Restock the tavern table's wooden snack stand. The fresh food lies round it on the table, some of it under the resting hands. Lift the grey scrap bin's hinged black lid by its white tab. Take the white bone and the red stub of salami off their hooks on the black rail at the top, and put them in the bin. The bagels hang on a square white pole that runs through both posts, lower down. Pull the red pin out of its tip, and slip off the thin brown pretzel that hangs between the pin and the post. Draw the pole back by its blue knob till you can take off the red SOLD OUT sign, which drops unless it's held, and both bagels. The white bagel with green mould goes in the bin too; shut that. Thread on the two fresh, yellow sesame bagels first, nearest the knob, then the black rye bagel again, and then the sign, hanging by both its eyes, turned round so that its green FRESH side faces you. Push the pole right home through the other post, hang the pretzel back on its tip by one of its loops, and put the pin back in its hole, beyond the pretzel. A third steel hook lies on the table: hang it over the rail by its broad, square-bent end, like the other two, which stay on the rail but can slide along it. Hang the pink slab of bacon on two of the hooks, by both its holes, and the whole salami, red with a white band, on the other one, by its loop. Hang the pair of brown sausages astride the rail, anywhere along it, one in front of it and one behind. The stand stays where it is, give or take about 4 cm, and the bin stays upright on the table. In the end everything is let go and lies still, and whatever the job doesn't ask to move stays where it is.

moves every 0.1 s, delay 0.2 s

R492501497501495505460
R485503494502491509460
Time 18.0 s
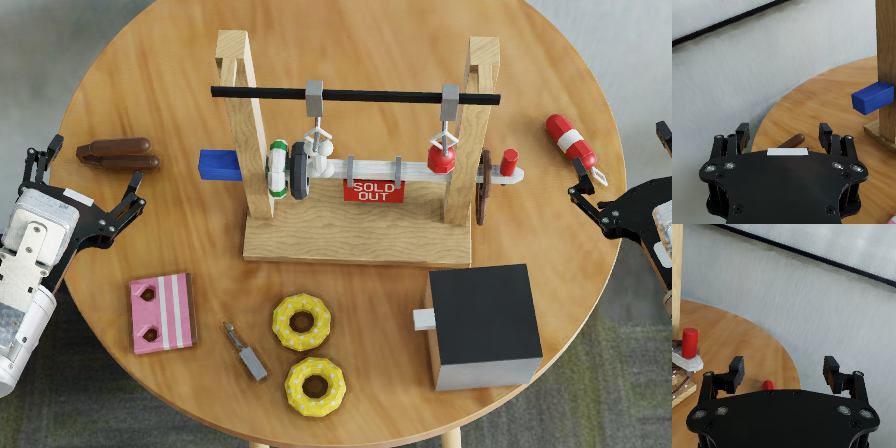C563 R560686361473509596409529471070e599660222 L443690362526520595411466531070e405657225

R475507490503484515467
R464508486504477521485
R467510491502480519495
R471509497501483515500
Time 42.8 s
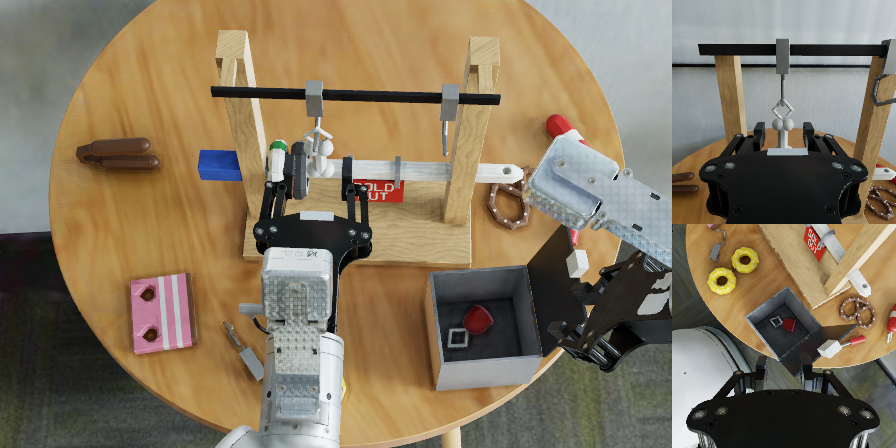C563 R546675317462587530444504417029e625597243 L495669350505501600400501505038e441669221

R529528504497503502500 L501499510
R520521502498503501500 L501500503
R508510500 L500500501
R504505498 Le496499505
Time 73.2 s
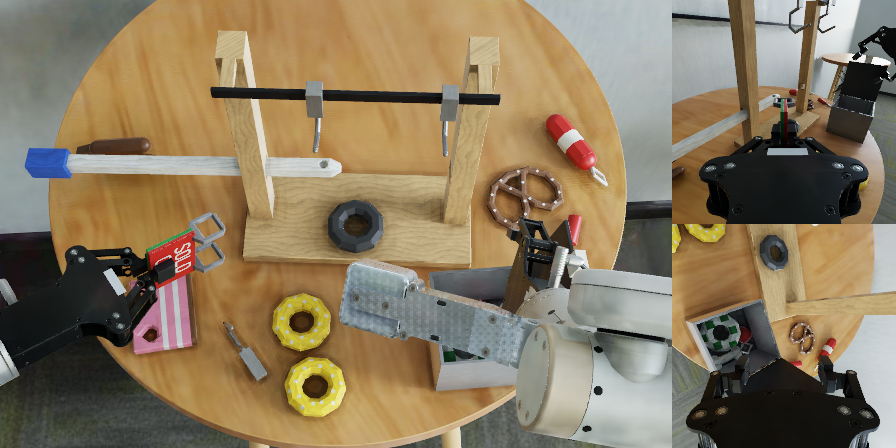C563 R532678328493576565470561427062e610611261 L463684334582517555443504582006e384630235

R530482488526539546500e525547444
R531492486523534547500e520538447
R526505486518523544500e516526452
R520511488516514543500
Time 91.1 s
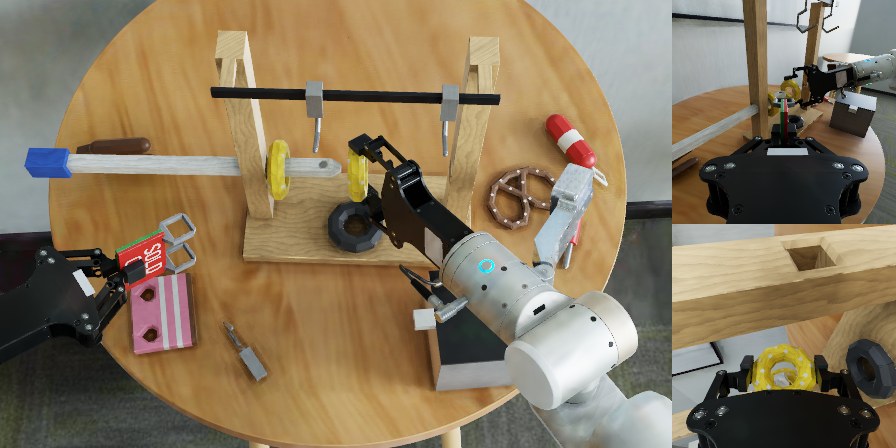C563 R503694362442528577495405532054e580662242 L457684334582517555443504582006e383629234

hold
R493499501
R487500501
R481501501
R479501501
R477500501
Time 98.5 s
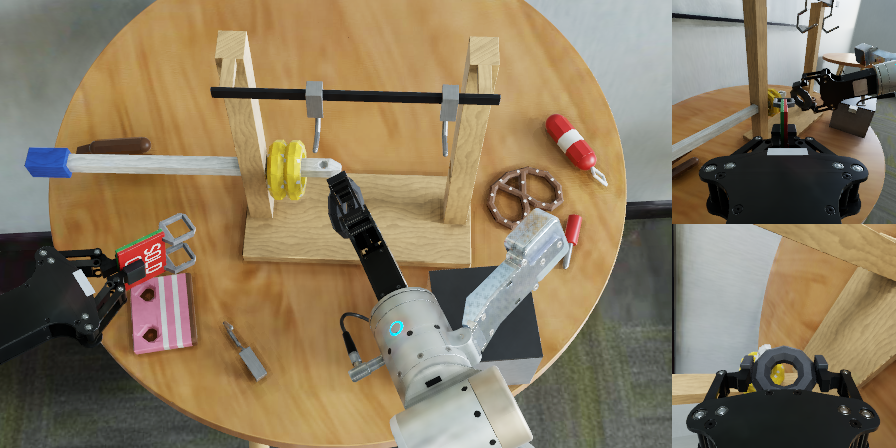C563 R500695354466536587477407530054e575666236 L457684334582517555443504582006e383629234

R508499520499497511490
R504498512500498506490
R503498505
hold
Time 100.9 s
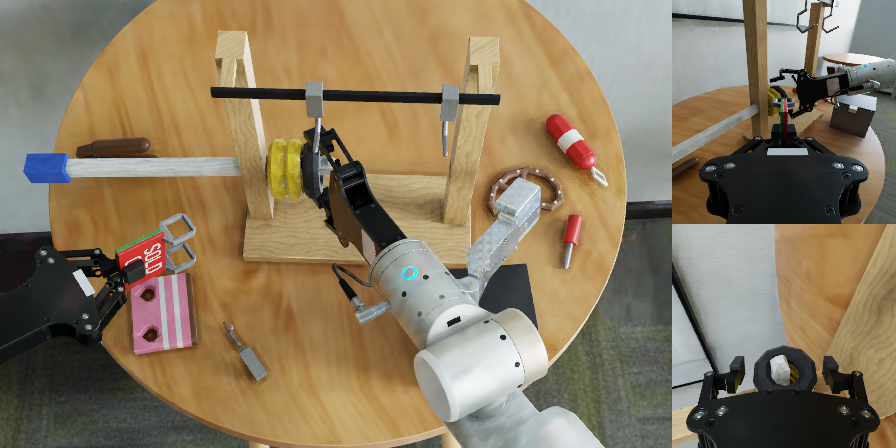C563 R493695363453530583495405531069e568665240 L457684334582517555443504582006e383629234

hold
R505498495 L503497500508500504495
R509496489 L506494500517500507495
R512496485500499499500 L513489498529500512495
R512495484499498498500 L518486497539499517495
R512488478499494494500 L519486497536498516495
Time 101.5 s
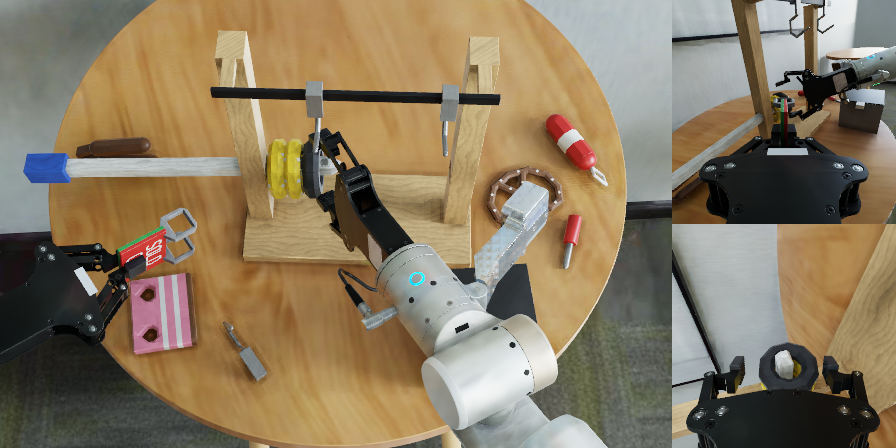C563 R495694360453530583494405531069e571666238 L458681335579512560444475579006e384630234

R507491484500495496500 L514488498527498511495
R508488482501493495500 L514487499527498512495
R505494485499494495500 L511489500523498511495
R509484478501490492500 L514487499527496512495
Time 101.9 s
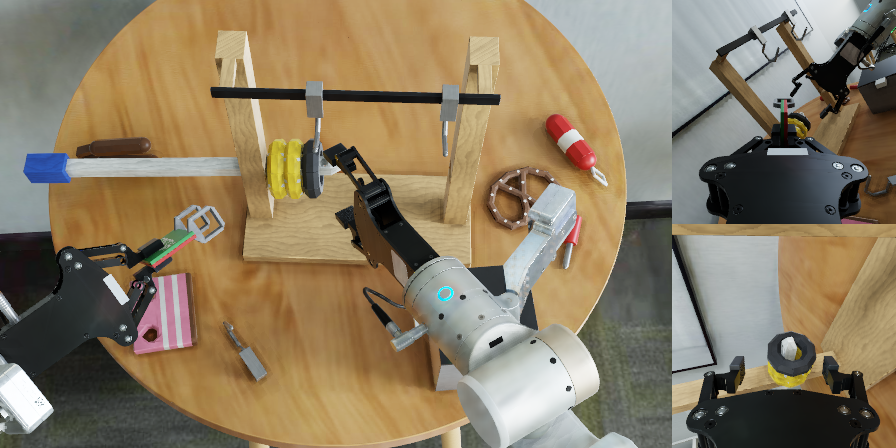C563 R498690353448534578485406531069e579665235 L464677334576499565453430554006e385633233

R504488482500492494500 L510490500523495510495
R510482477501490492500 L516487498529495512495
R508475466502483488500 L518482501541490521495
R511466464505479486500 L522480500545487522495
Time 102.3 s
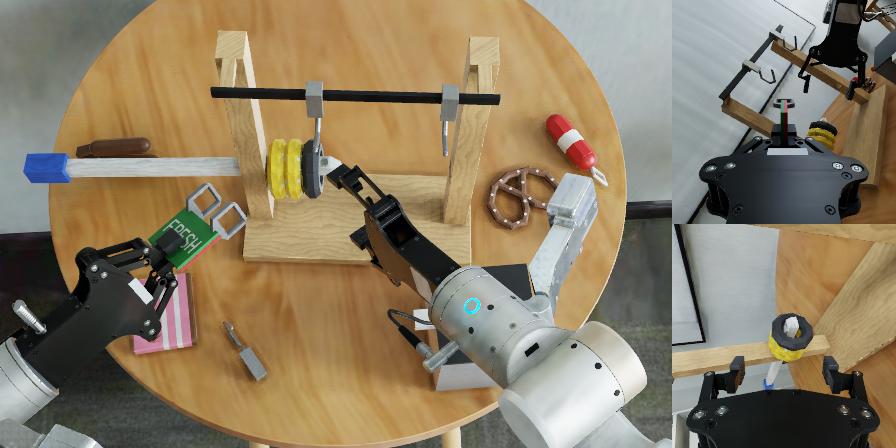C563 R500685344442540571472408529069e589661234 L469672334573486566466408517006e388638233

R505462470507479487500 L523479499546485522495e520524501
R501460476508480487500 L523482500545483522495e524525504
R493460486510482489500 L521482501543480520495
R487461494511484491500 L522482501543478520495
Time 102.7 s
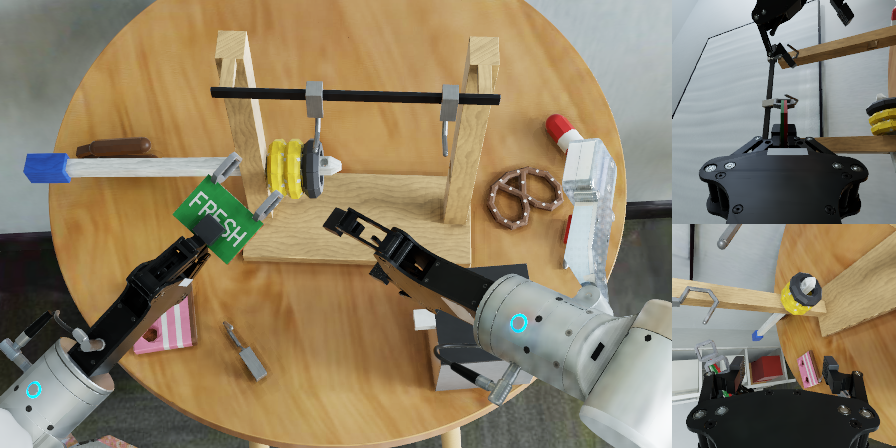C563 R502671330431548554448415510069e600654237 L478664334567463564503415448006e396646234

R481465498510486492500 L522484501539478518495
R478465502510487493500 L520485502536479516495
R480476504508491495500 L515489502525484511495
R485487506505495497500 L510493502516489506495
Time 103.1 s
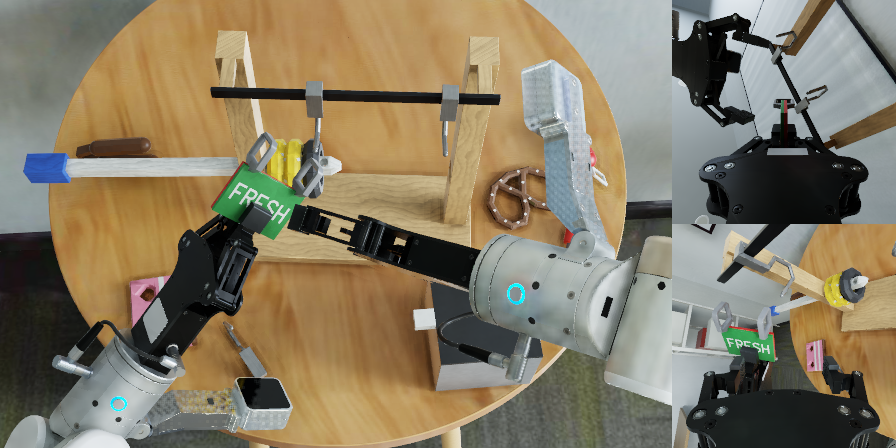C563 R495657329426550546438423486069e601648246 L487657334560443556544465417006e406653238

R486501506502497498500 L505497500507495503495
R487507508 L502499501
R487509506 Le506506493
R488508505 Le507508491
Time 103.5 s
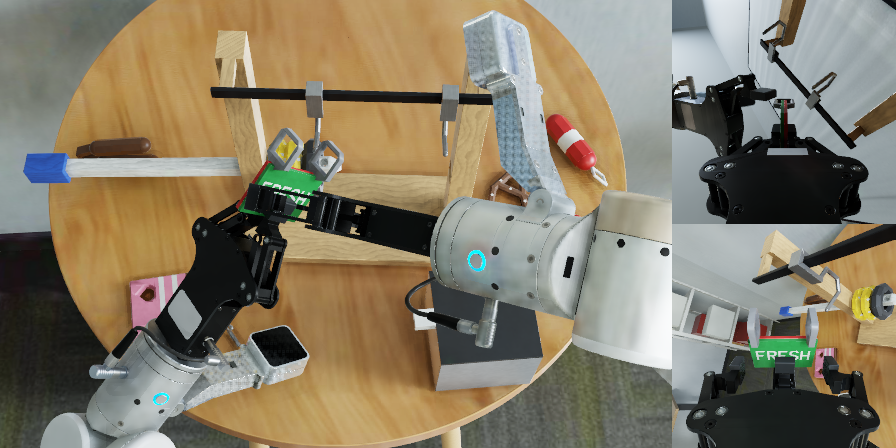C563 R489655332426550545437425479069e597647252 L489655334558439554554478419006e412656240

R493504503
R498502501
hold
hold
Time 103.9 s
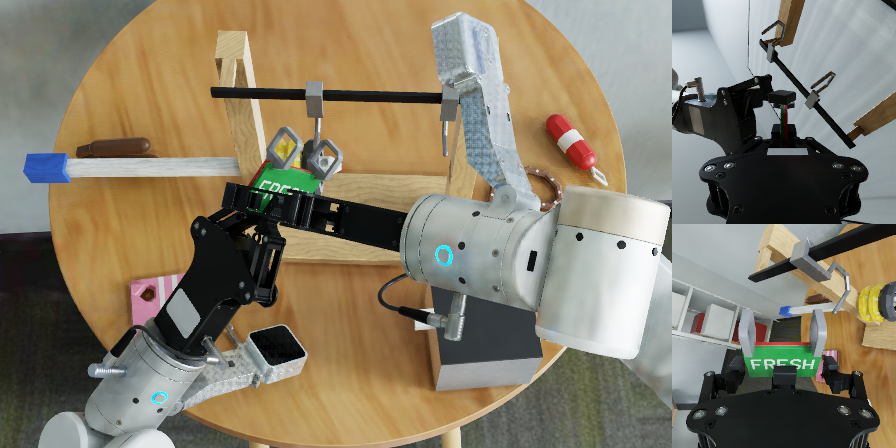C563 R486657333426550544437425479069e594647254 L489655334558439554554479419006e413657238

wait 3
R500500500500500500478
R500500500500500500478
R500500500500500500485
R501501500499500500490
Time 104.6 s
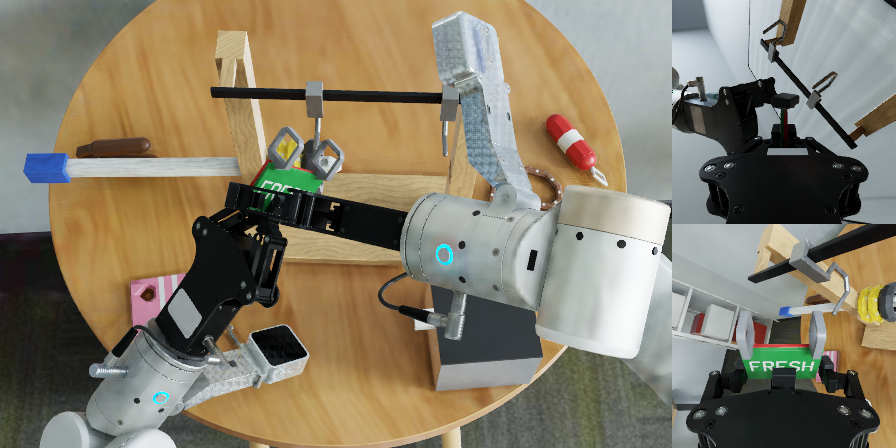C563 R486657333425550544437425479058e594647254 L489655334558439554554478418006e413657238

R501501500499500500490
R501500500500500500490
hold
hold
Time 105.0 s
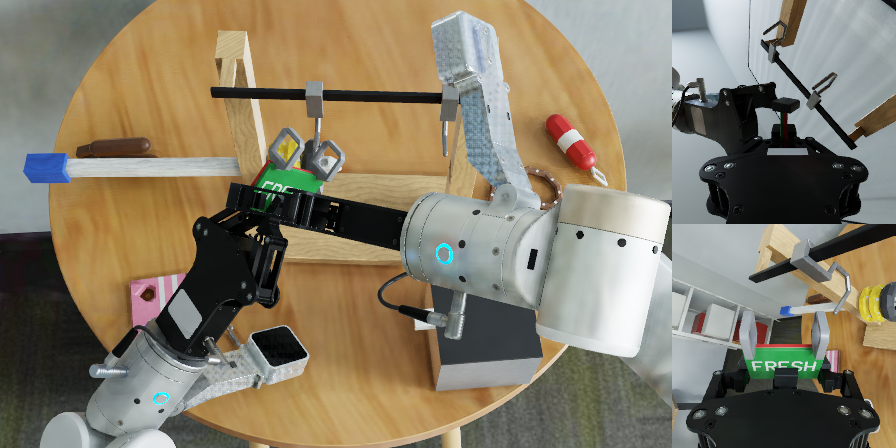C563 R486657333425550544437425479058e594647254 L489655334558439554554479418006e413657238

hold
hold
L500500500500500500533
L500500500500500500533
L500501500500500500526
L500501501500500500507
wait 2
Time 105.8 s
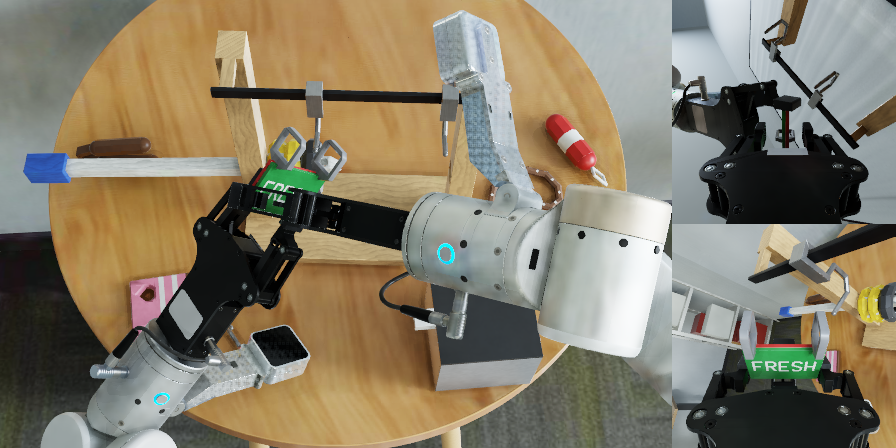C563 R486657333426550544437425479058e594647254 L489655334558439554553479418037e413657238

hold
L495505497
L491510492
R505508502503503497490 L482518496494500499500
R511515503505506494490 L476522502488501497500
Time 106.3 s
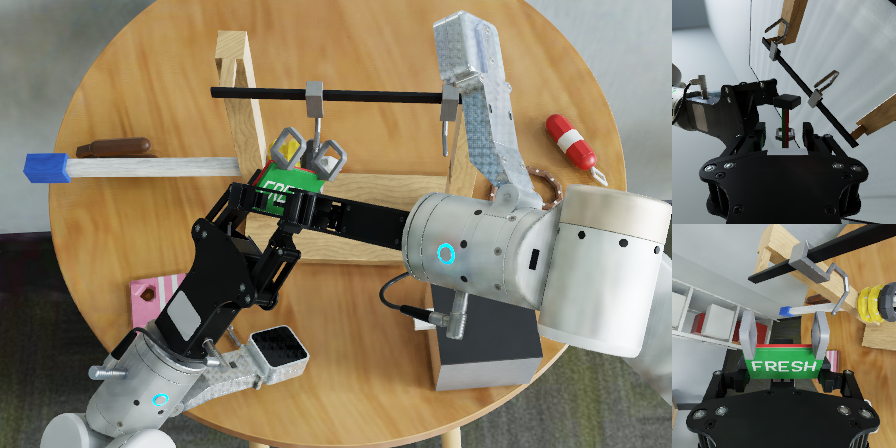C563 R486657333426550544437425479058e594648253 L488656333558438553553479418037e412657237

R520531505509510488490 L466526509480501494500e486498481
R527542510513514484490 L459530514474501491500e482495480
R525552512512514480490 L452532517472500488500
R521555515512515478490 L452532519472501487500
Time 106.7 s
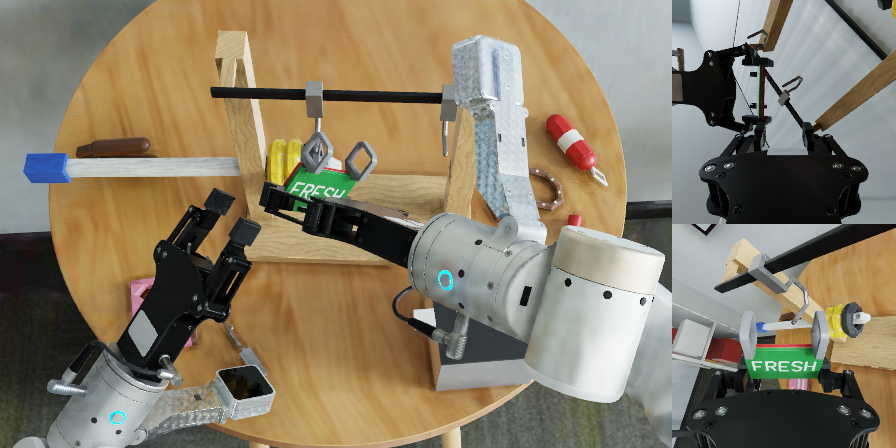C563 R495667338443553563422440480058e594650250 L474667337554451568549452427037e407656232

R515554520512515476490 L451532519473501484500
R511556522510514475490 L450531520474499483500
R508551525509513476490 L450533520475498481500
R508547526508512478490 L448533521475497480500
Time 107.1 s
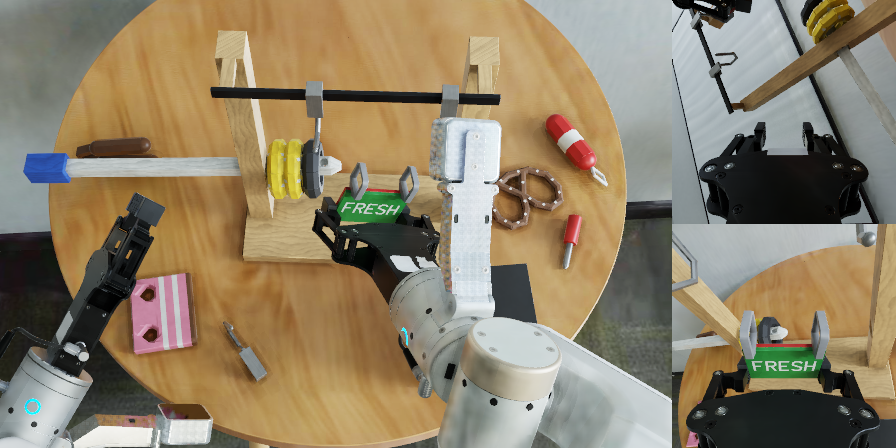C563 R505689348480553582404474493058e587654250 L454680346545471584532417454037e401653229

R504536524505508484490 L449533521477496480500
R503527522502506489490 L449530522479495480500
R502515522502503495490e476499507 L460525521483495483500
R500511520 L470518520488495487500
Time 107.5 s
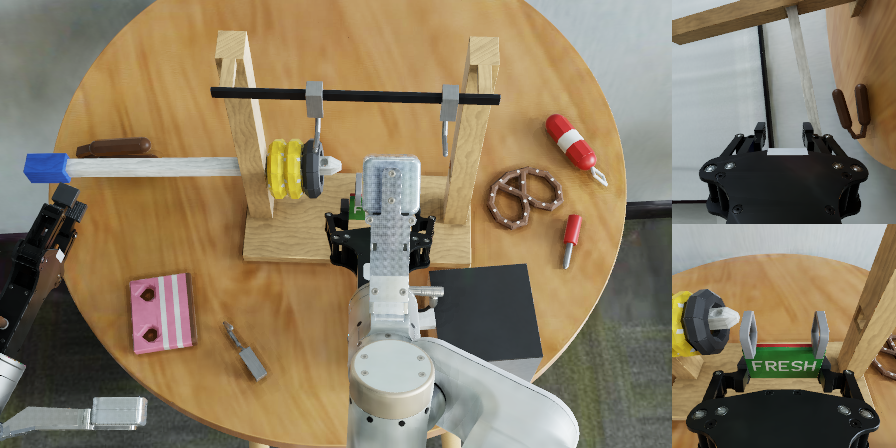C563 R508705357504549587400499506058e572656255 L434694355535491593504401489037e400652230

R502505512 L488509519494497493500
R501499505 L498503518
R499497502 L504500518
R499498502 L505501518
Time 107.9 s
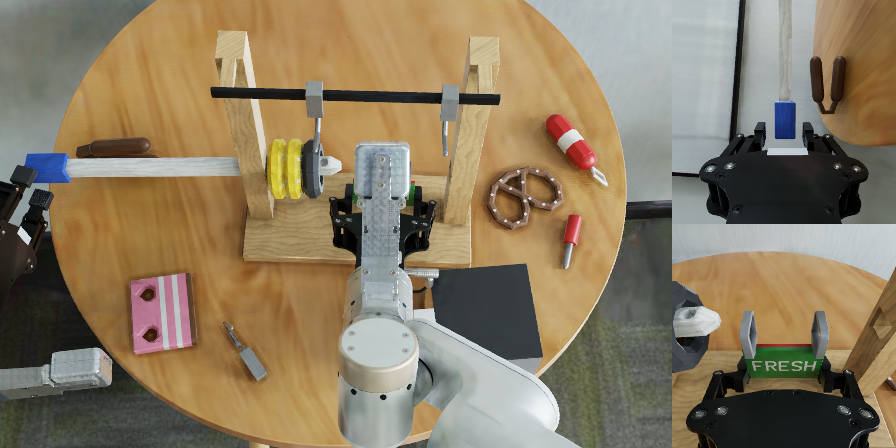C563 R508708362505549587400500506058e567656256 L427698363530497595493400499037e404653235

R499498502 L504501511
R499498501 L502501503
R499497501 L500503499
R500498502 L500502499
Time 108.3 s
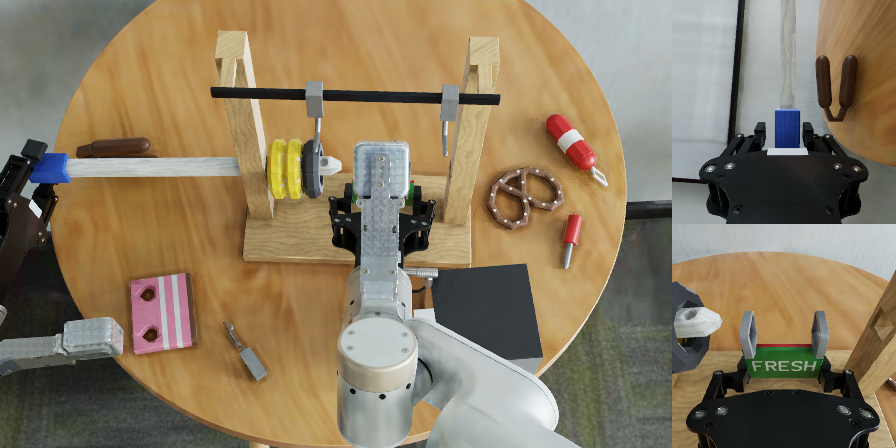C563 R508708362505549587400500506058e567655257 L428698368529497596493400499037e407653240

R500498502 L501502499
R500498501
R500498501
R500498502
R500498502
R500498501
R500498501
R500498502
R500498501
R500497502498500500490
R500497502497500501490
R500496503
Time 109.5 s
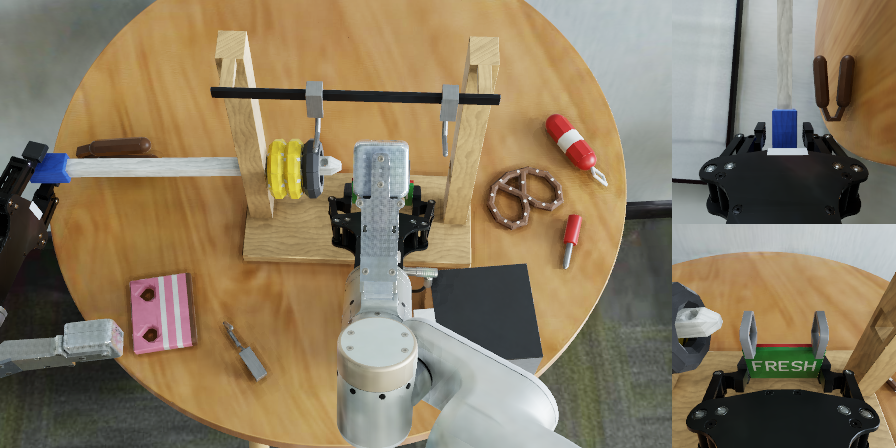C563 R508709362505550586400500506058e567655257 L429699368530497595493400499037e407653240

R500498502
R499498501
R500498501
hold
R500498501
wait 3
L500500500499500500479
L500500500499500500479
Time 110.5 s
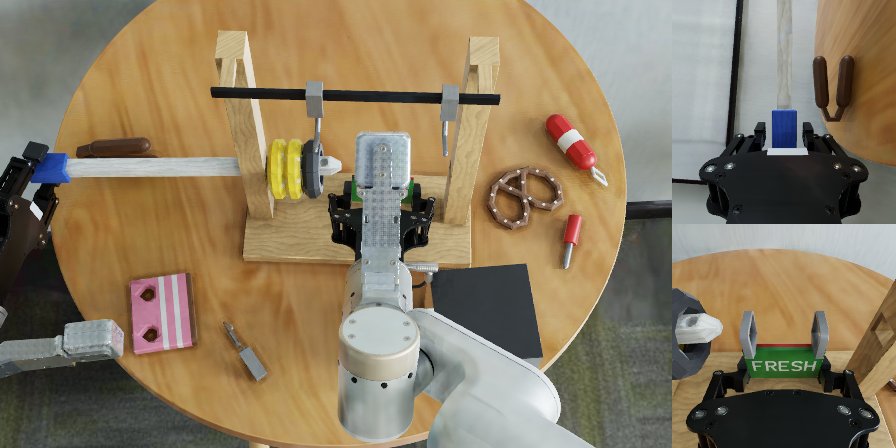C563 R508708362505551586400499506058e567655257 L429699368530498595493400500037e407653240

L499499500500500500486
L499500501500500500494
L499500501500500500494
L499500500500500500494
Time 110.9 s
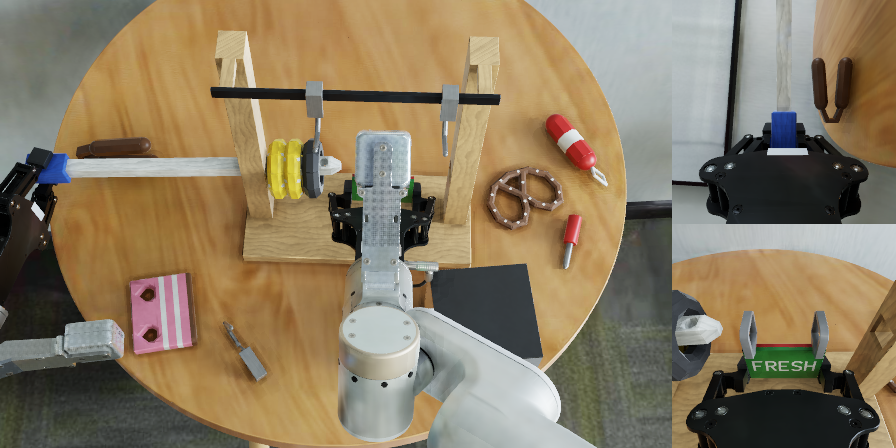C563 R508707362505551586400499506058e567655257 L429699367530499595493400501022e406653239

L500493501501500503504
R499500501 L502487502501500507500
R499500501 L509490501501500505500
R499501500 L516495500
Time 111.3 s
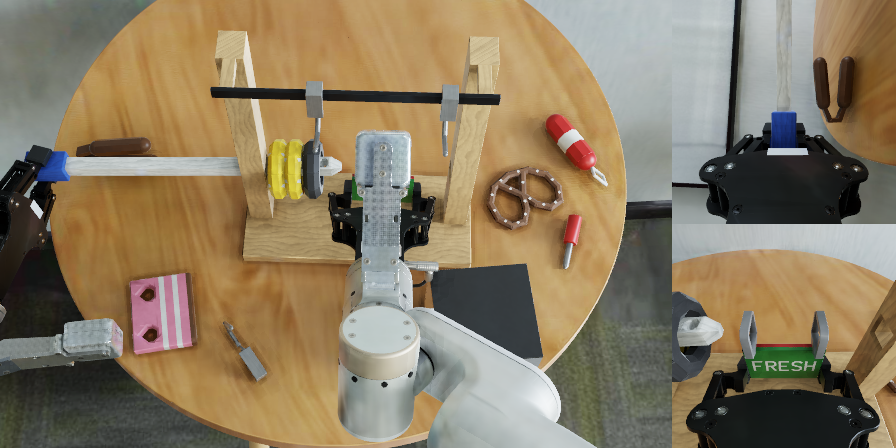C563 R508707363505551586400499506058e567655257 L429696368530500595498400500022e406653239

L522498499
L524498499
L526499499
L526499499
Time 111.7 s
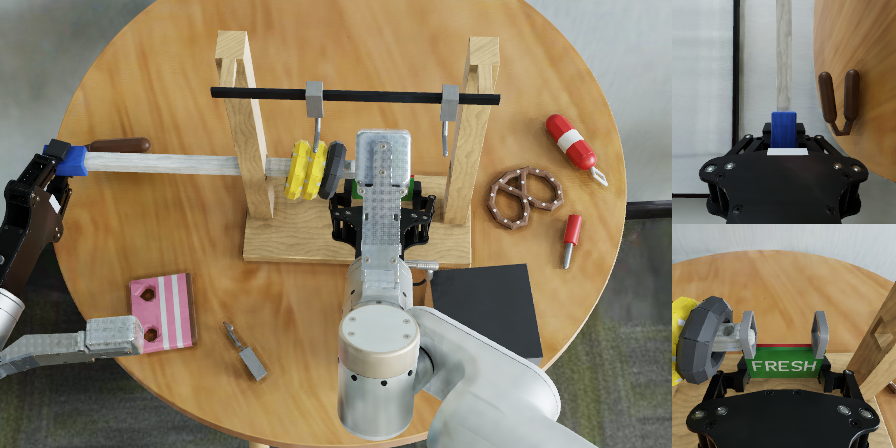C563 R508707363505551586400499506058e567655257 L436695368530500595500400500022e405653237

L525499499
Re503496504 L525499500
Re503496504 L523499500
R502498502 L521499499
